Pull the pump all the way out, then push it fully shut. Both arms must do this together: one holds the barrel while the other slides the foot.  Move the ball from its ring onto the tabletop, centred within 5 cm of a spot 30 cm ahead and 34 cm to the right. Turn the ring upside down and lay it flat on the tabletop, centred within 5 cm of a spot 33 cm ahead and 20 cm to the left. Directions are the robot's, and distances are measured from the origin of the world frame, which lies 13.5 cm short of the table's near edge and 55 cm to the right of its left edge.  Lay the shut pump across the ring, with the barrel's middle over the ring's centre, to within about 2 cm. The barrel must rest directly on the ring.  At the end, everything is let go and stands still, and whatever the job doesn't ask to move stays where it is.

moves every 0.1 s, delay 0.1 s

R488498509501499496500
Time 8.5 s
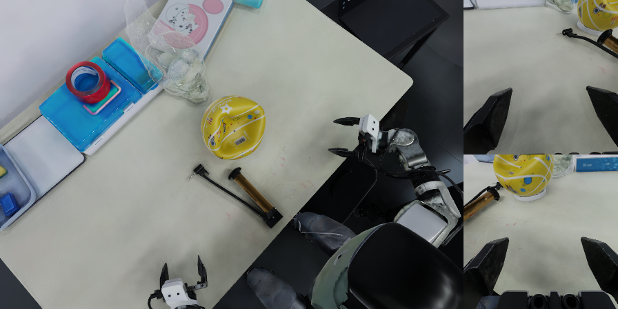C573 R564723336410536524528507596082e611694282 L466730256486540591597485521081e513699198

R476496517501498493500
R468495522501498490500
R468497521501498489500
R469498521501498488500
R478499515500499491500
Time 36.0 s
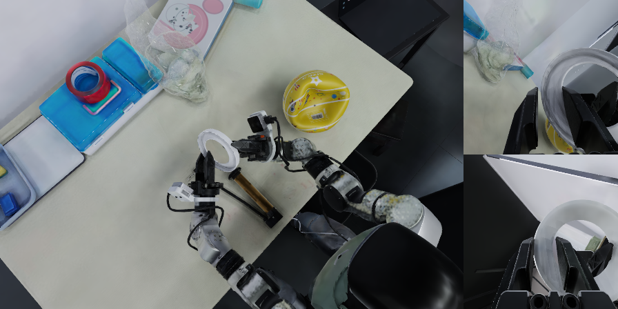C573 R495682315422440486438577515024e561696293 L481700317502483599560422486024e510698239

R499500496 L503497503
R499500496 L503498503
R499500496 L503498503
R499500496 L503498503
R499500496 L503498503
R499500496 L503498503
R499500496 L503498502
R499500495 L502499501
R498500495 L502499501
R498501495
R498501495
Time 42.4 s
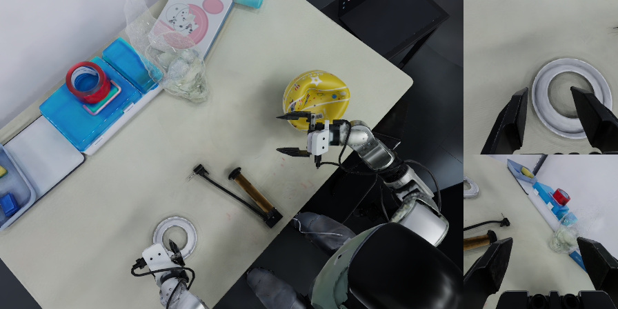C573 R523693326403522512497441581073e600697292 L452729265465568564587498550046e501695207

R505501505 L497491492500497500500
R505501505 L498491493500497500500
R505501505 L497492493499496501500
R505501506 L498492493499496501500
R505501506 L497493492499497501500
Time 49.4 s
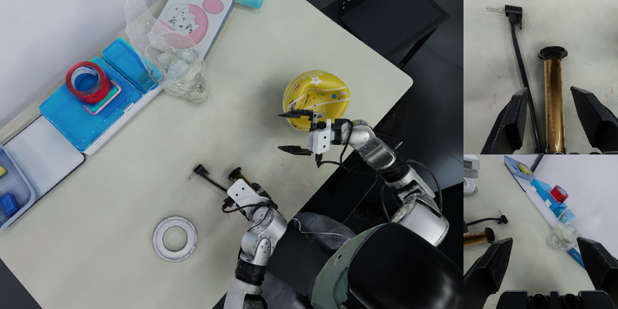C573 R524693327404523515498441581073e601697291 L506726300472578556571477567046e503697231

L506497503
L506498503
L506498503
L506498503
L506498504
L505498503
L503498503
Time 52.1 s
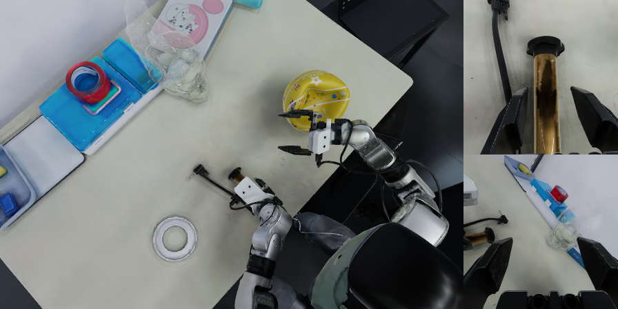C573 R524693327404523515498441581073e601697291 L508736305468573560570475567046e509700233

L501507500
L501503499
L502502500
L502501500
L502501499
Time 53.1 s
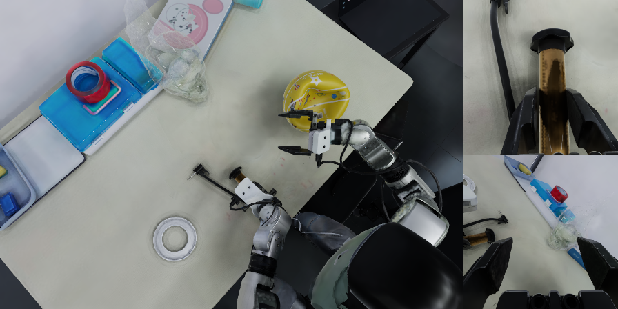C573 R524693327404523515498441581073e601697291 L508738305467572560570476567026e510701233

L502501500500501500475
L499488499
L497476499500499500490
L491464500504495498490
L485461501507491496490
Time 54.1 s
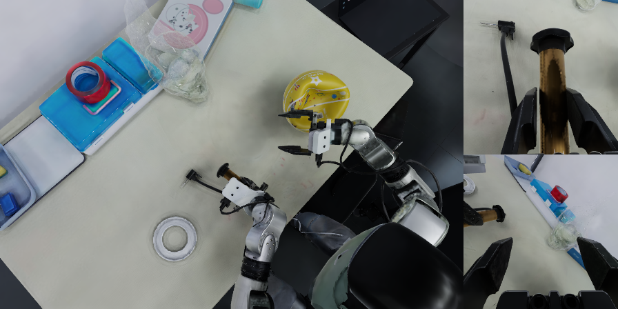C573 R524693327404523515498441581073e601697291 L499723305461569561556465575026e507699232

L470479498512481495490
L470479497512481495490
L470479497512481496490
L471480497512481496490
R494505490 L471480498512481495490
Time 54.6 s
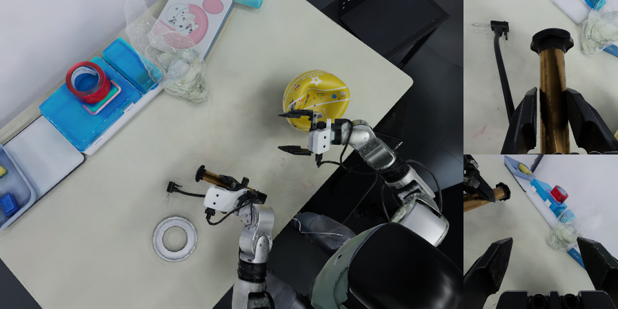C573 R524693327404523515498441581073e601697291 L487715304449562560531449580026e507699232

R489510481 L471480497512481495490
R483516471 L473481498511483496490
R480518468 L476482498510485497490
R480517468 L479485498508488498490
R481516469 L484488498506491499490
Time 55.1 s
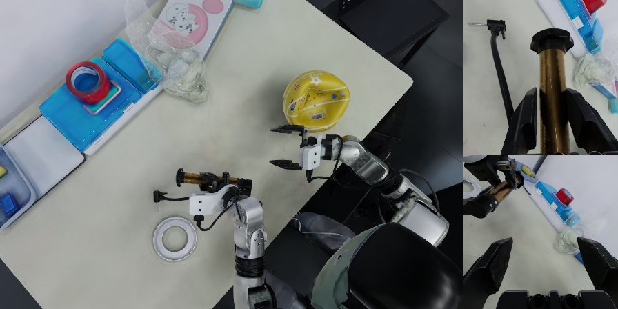C573 R518697318404522515499441581073e599700287 L477709303440558555507435576026e508699234

R483514472 L489490499504493500490
R486512475 L492491500504495500490
R488511479 L494492501503496500490
R491509482 L495493501503497501490
R492507485 L497495501
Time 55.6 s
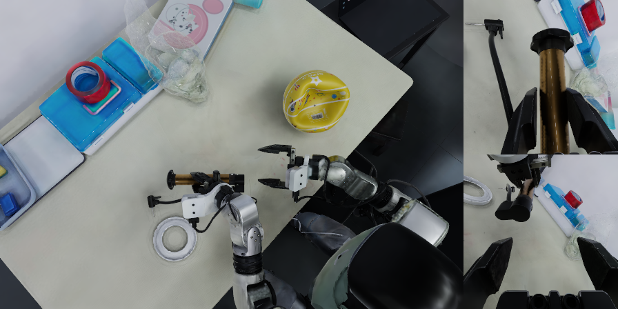C573 R512703309404523516499441580073e597703283 L473706303437557552498431573026e508698236

R493506487 L498496501
R494505488 L499496501
R494505489 L499496501
R495505489 L500496501
R495505489 L500496501
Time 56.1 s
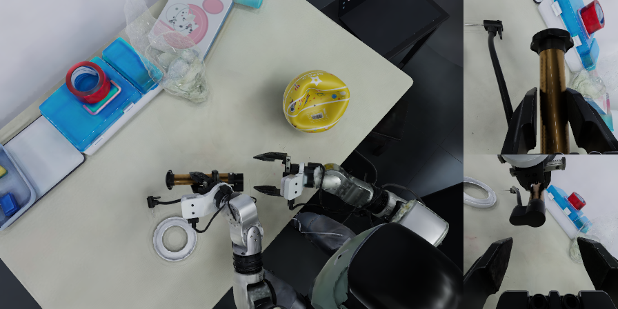C573 R510704305404523516499440580073e596703281 L472706303436557552497431572026e508698236

R495504490 L500496501
R497503492 L500496501
R498503494 L500496501
R498502495 L500497501
R499502496 L500498501
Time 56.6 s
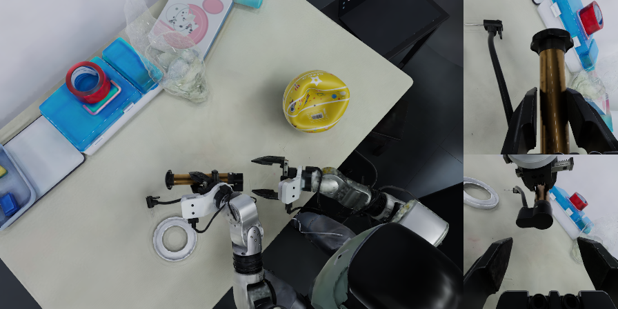C573 R509705304404523516499440580073e595704280 L472705303435556552497430572026e508698236

R499501495
R499501495
R499500495
R498500495
R498500495
R498500495
R498500495
R498500495
R498500495
R491500492500498501500
R483499490500498502500
R480500492
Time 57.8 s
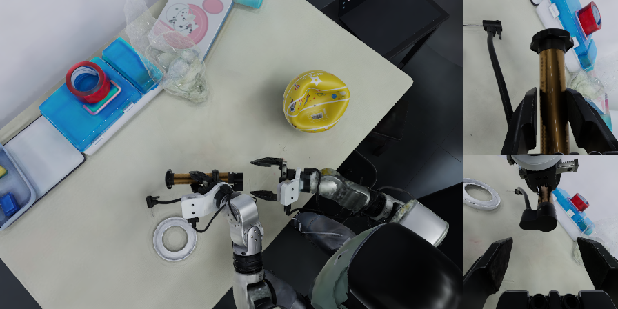C573 R507705302404522515498440580073e594704280 L472705303435555552498430572026e508698236

R481503494
R483503496
R484503497
R490502498
R496502499
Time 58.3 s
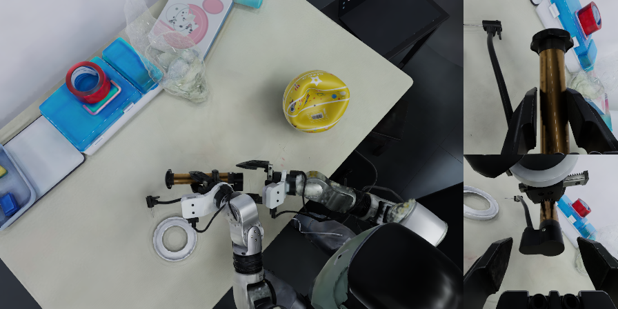C573 R499705301403521514499440580073e587705281 L472705303435555552498430572026e508698236

R499502499
R499500498
R499500498500499501460
R499499498500499501460
R499499498500499501460
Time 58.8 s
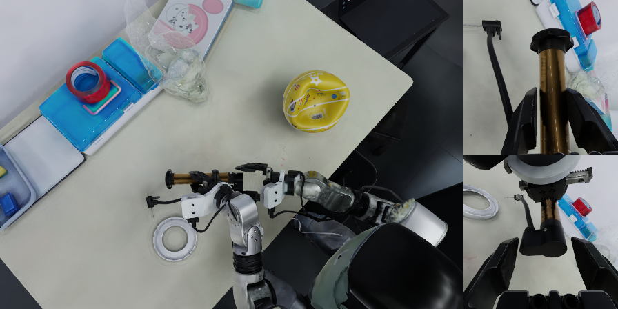C573 R499706301403522514498440580053e586705281 L472705303435555552498430571026e508698236

R499499499500500500460
R499499499500500500460
R499499499500500500460
R513499499
R527500500
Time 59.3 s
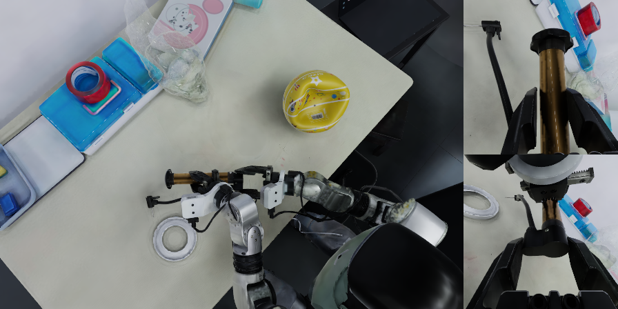C573 R499706301403522514498440580047e588705281 L472705303435555553498430571026e508698236

R537498500
R540498500 L497500499
R532498499 L497500498
R532497500 L497500498
R532498500 L497499498
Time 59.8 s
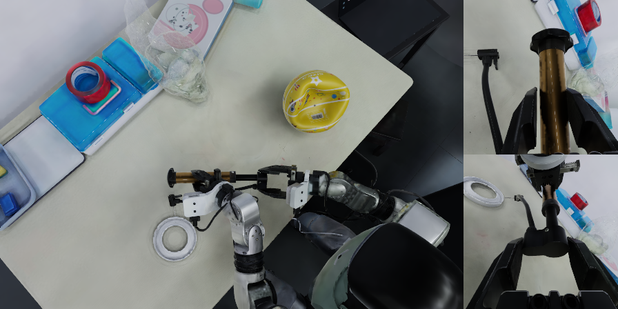C573 R514706301404522515499440580047e601702277 L473705304436556553499430572026e508698237

R531498500 L497499498
R526498500 L497499498
R522498500 L497499499
R519498500 L497499499
R516498500 L497500499
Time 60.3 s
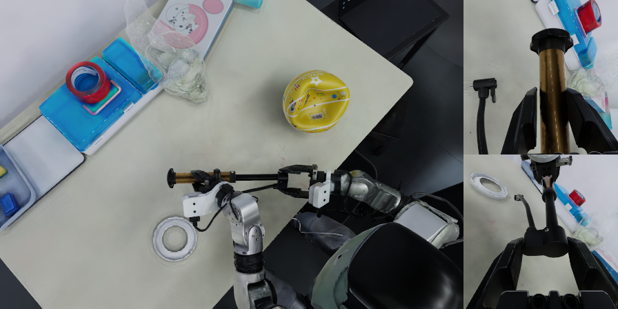C573 R526706302404522515498440580047e611697274 L473705303436556553499430572026e508698237

R512499499 L498500499
R510499499 L498500499
R510499499
R510499499
R510498500
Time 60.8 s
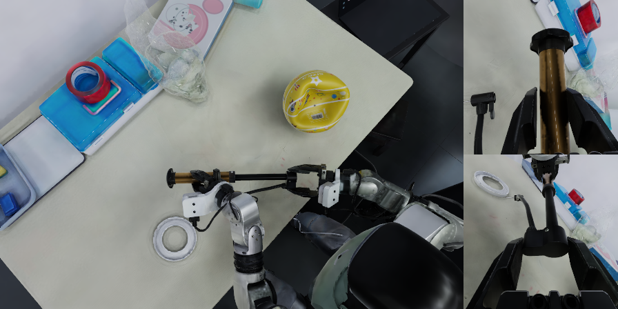C573 R531706302404522514498439580047e614694272 L473705303436555553499430571026e508698237

R509498500
R506499500
R505500500 L498500498
R504501500 L497500497
R503501499 L496500497
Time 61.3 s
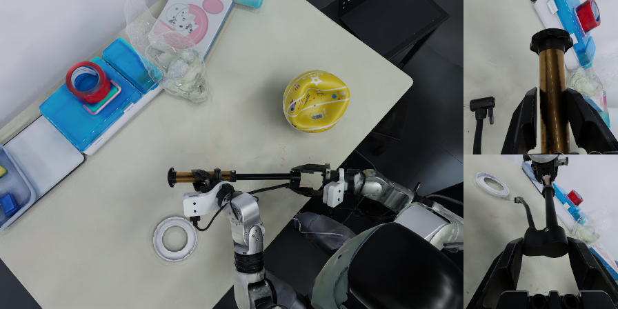C573 R533705302403521514498439579047e615693271 L473705304436555554499429571026e508698237

R503501500 L496501497
R503501500 L496501497
R503501500 L496501497
R503501500 L496501497
R503501500 L496501497
R503501500 L496501497
R503501500 L496501497
R503501500 L496501497
R503501500 L496501497
R491501499 L496501497
R479501499 L496501497
R467502498 L497500498
R462501498 L505501503
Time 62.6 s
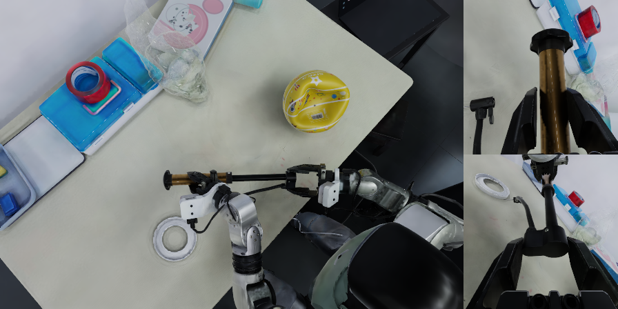C573 R528706301403521513498439579047e613695273 L470705302434554551497430571026e508698236

R473501498 L507502505499503499490
R472501498 L508502505499503498490
R467501498 L508502505499503498490
R472501499 L508502505500503498490
R475502498 L509503505500503498490
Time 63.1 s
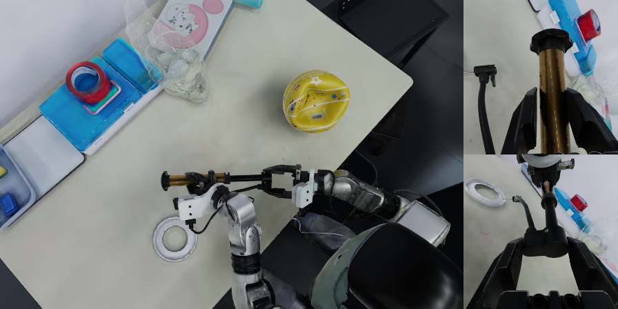C573 R513705301403521513498440580047e600702278 L470704302433554551497430571026e507698236

R475501499 L509503505500503498490
R474502499 L509503505500503498490
R483502499 L509503505500503498490
R486501499 L509503505500503498490
R487501499 L509502505500503498490
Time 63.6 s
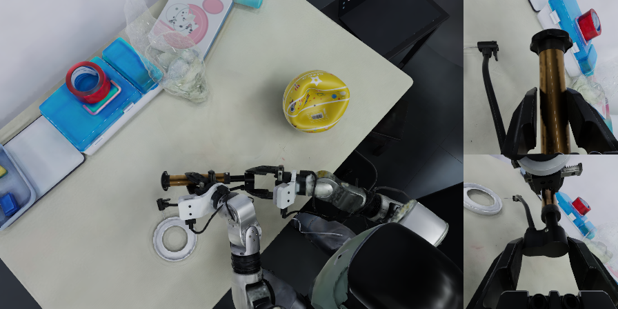C573 R505706301403521513498440580047e592705280 L470704302433554551497430572026e507698236

R486501499 L507502504
R488500499 L506501503
R489500499 L505500503
R490500499 L505500503
R490500499 L505500503
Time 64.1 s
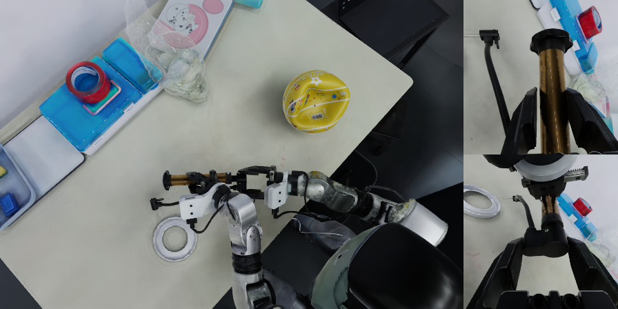C573 R500706301403522514498440580047e588705281 L470705302434555551497430572026e508698236

R490500499 L505500503
R492500499 L505500503
R495500500 L505500503
R497500499 L503500502
R497499499 L502500501
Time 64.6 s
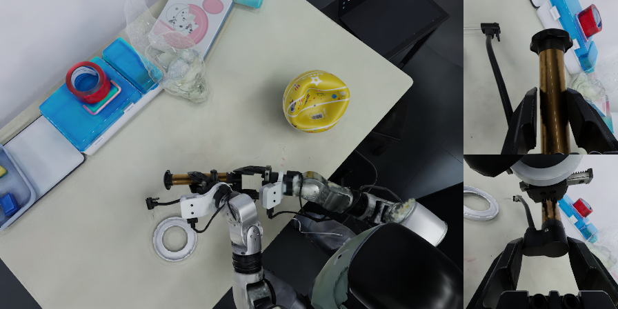C573 R498706301403522514498440580047e586705282 L471705302434555551498430572026e508698237

R497499499 L502500501
R497499499 L502500502
R497499499 L502500502
R497499499 L502500502
R497499499 L502500502
R497499499 L502500502
R497499499 L502500502
R497499499 L502500502
R497499499 L502500501
R497499499 L502500501
R497499499500499500528 L502499502
R497499499500499501528 L502499502
R497499499500499501524
R498497498500499501505 L496499498
R498497498 L496499498
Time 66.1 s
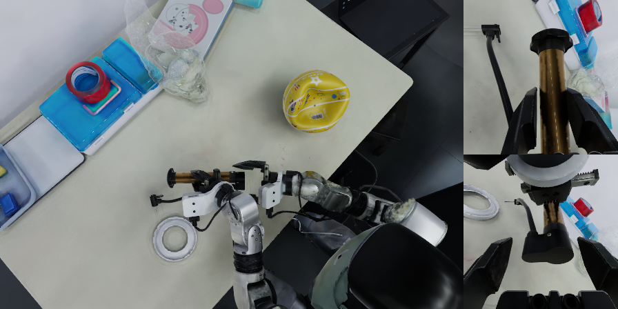C573 R498706301403522514498440580074e585705282 L473705304436556553498430572026e508698237

R498497498 L497499498
R498497498 L496499498
R512497499 L496499498
R525497499 L496499498
R535495499501499502506 L492501491496500501490
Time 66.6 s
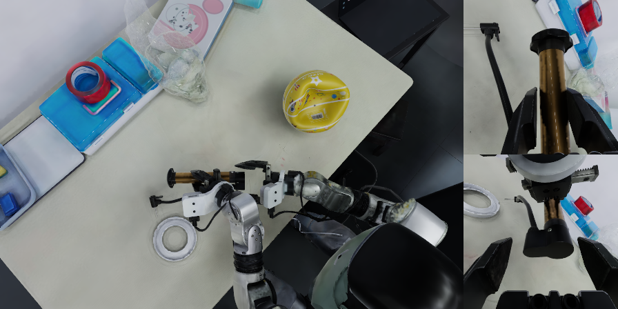C573 R501707301404523514498441581074e588705281 L473705304436556553498430572026e508698236

R536492499501499503506 L488503484493501502490
R531491499501499503500 L489504484492502501490
R527491499500499503500 L486508478488504501490
R526492500500499503500 L482510471484506501490
R519494499 L484509474487505500490
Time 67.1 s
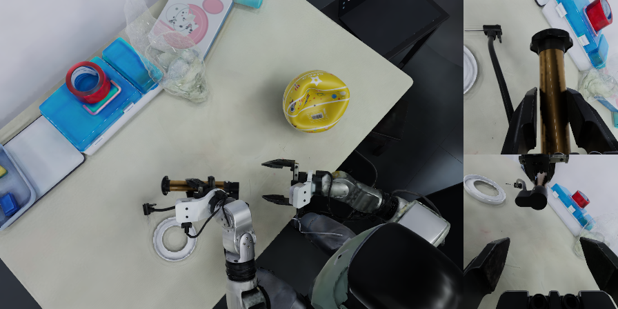C573 R516707301404523515498441581079e602702277 L468707297437561548503440580026e504697232

R508494499 L485509475487505500490
R500495499 L482510471485506500490
R499498499 L483508473487504501490
L484508473486505500490
L481509470485505500490
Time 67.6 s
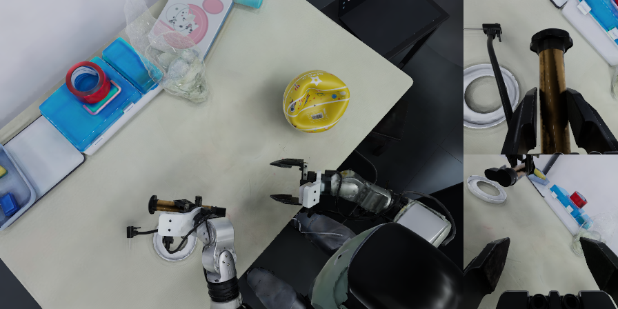C573 R520706301403522514498440580079e606700276 L462711286440569540512459590026e498693223

L481508472487504501490e495494487
L483511474487504500490e498497490
L480514470486504501490
L479511471487502502490
L485521478491501501490
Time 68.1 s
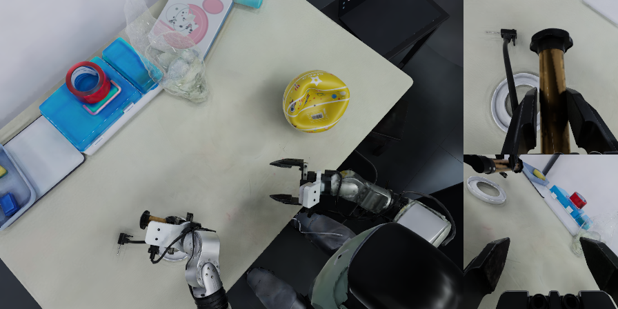C573 R520706301403521514499440580079e606700276 L455717275442576530522479595026e495691218

L490528485494501500490
L490524487495499501490
L492520491497498501490e507508501
L494519494e508509502
L494519493
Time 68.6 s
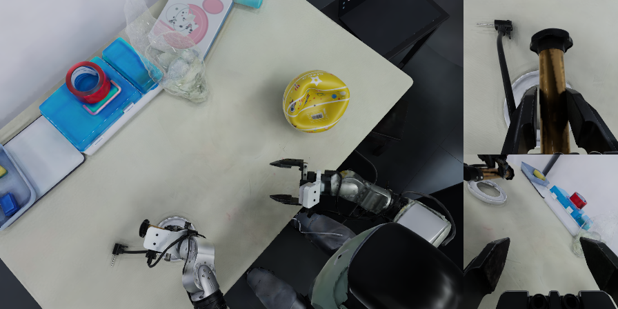C573 R520706301403521514498440580079e606700276 L454728272444578527525485596026e496692217

L491512492499497502490
L494510494499498502490
L495510494
L495510494
L495509495
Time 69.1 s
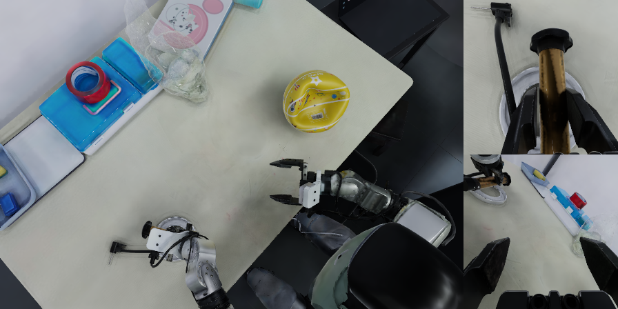C573 R519706301403521514498440580079e606700276 L454733272443578526525486596026e498694217

L496509495
L496509494
L496507494
L495504494
L495502494
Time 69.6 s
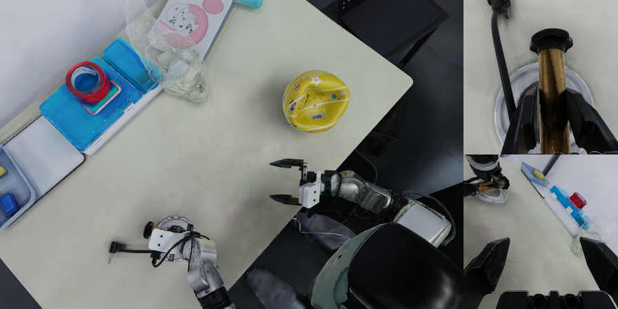C573 R519706301403521514498440580079e606700276 L454736272443578526525486596026e499695218

L495501494
L496500495
L496500494
L496500494
L495500495
L495499495
L495499494
L495500495
L495499495
L495499495
L496499495
L496499495500498500514
L496499495500498500510
L496499495500498500507
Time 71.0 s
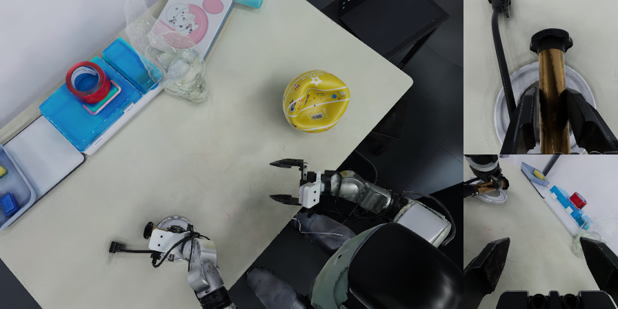C573 R519706301403521514498440580079e606700276 L454737272443578526525486596031e499695218

L495500494
L495500494
L496500495
L496490495
L496480495
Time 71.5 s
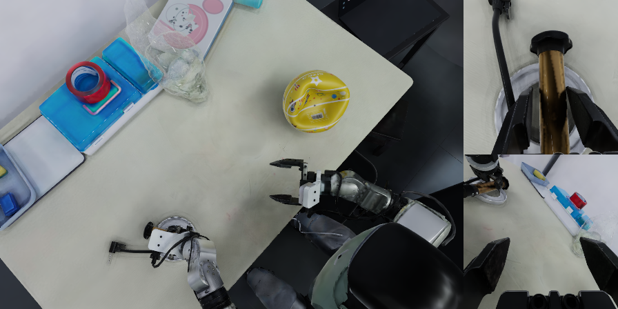C573 R519706301403521514498440580079e606700276 L453736271442577526525486596035e499695218

L498470496
L498465497
L508462495502499505527
L517461493504499509527
L521466493505499510535
